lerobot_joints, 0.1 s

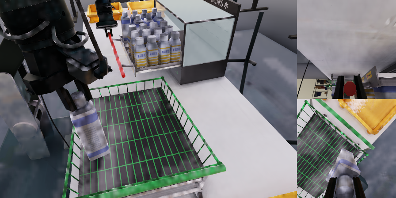R joints -49 -143 91 -97 -155 38 -99, 122 -645 344, 15 -15 -98, -76 -65 -2, 26. L joints -1 56 -5 -124 77 67 -26, 204 201 130, 3 -57 -82, 100 6 0, 15. Camera 195 -957 575, 15 76 -63, 98 -21 -3
{"right_j1.pos": -49.1, "right_j2.pos": -143.5, "right_j3.pos": 91.4, "right_j4.pos": -97.4, "right_j5.pos": -154.7, "right_j6.pos": 37.6, "right_j7.pos": -98.6, "right_grip.pos": 53, "left_j1.pos": -0.6, "left_j2.pos": 55.9, "left_j3.pos": -5.0, "left_j4.pos": -124.1, "left_j5.pos": 76.8, "left_j6.pos": 66.9, "left_j7.pos": -25.9, "left_grip.pos": 31}

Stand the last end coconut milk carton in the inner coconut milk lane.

{"right_j1.pos": -54.5, "right_j2.pos": -148.6, "right_j3.pos": 87.4, "right_j4.pos": -104.3, "right_j5.pos": -153.3, "right_j6.pos": 40.9, "right_j7.pos": -106.4, "right_grip.pos": 0, "left_j1.pos": -0.6, "left_j2.pos": 55.9, "left_j3.pos": -5.0, "left_j4.pos": -124.1, "left_j5.pos": 76.8, "left_j6.pos": 66.9, "left_j7.pos": -25.9, "left_grip.pos": 0}
